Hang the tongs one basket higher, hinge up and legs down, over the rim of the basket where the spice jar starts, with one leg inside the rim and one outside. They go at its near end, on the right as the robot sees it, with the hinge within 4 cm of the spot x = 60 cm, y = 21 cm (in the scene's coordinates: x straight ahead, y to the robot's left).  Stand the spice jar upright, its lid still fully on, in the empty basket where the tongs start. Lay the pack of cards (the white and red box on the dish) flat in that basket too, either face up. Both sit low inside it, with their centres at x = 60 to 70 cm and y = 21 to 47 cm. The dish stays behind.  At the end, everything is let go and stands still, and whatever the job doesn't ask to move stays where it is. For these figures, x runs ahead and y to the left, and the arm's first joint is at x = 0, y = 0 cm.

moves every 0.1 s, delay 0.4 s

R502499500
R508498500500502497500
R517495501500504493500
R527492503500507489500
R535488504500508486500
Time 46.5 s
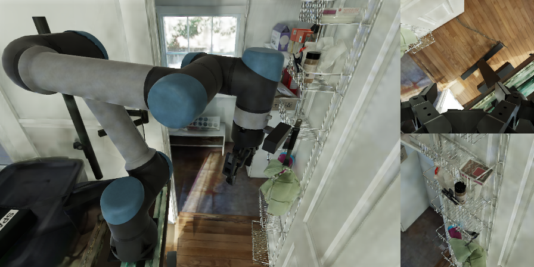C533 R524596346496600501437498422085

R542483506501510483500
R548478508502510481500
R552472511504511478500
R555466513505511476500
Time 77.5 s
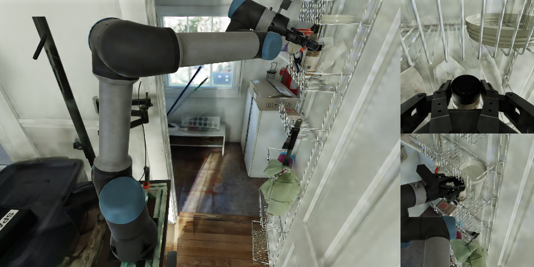C533 R595527427588535469467500406041

R490487492500497497490
R488489490500498497490
R487490489500498497490
R487491489500498497490
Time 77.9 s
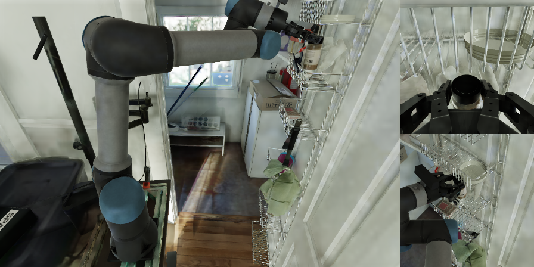C533 R593522426591531474473499404041

R487492490500498497490
R486493491499499497490
R485494494500499499490
R484495497
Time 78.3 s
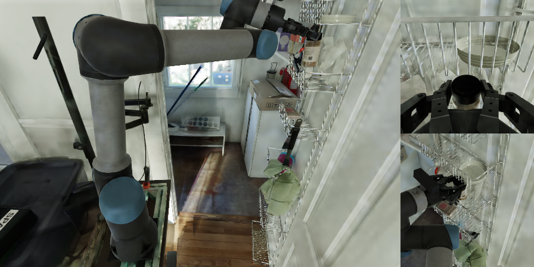C533 R589519423593529477476500403041

R482497499501499501490
R482498500
R487497499
R489497500500499500490
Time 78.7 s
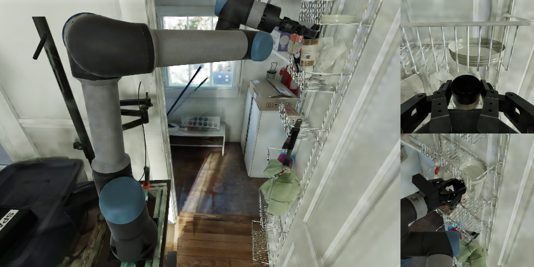C533 R585518421594527478477500403041

R489497499
R487498500501499500490
R488497500501499501490
R489496500
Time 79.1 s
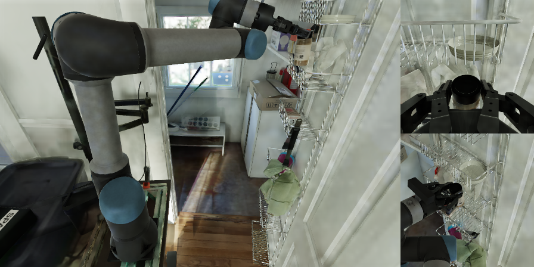C533 R581518421593528479478499402041

R489495499
R491496499501499500490
R489494499501499502490
R487492499501499504490
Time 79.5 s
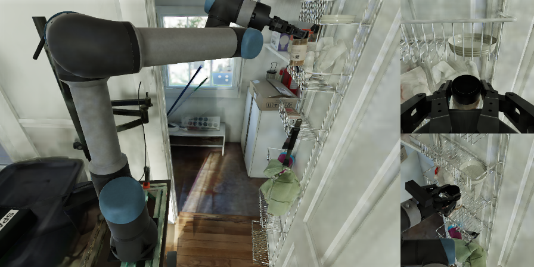C533 R577518421593530480479499402041

R484489499501499504490
R484488499501499504490
R489490499
R494492499
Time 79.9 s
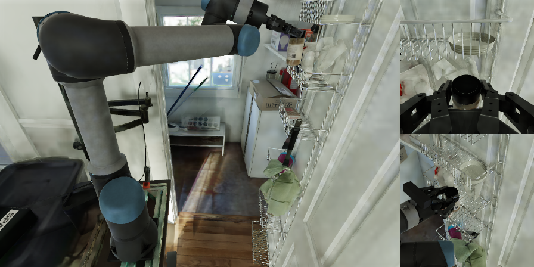C533 R574517421593533481480499402041

R498495499
R498495499
R498495499
R498496499
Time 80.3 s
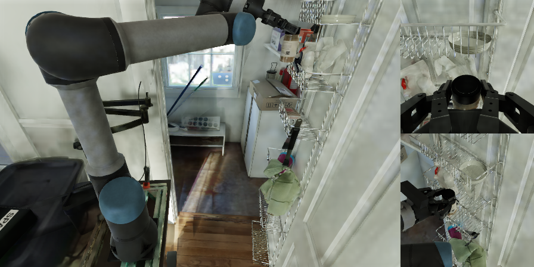C533 R571515421591537482481499402041

R498497500
R499498500
hold
hold
hold
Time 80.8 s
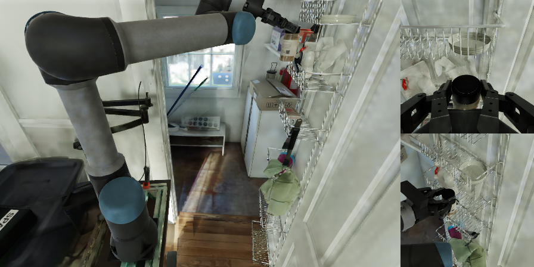C533 R570515421591536482481499402041

R501503501
R504515504500500499490
R507532509500500498490
R509550513499500497490
R508562514499500497490
R505571513498500497490
R501575510499500497490
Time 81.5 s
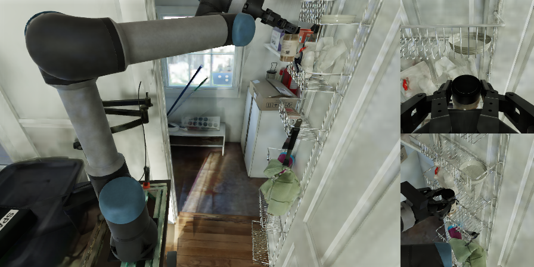C533 R571518422592535482481500402041

R496574506498500497490
R492568502499500497490
R490559499498500497490
R490546498
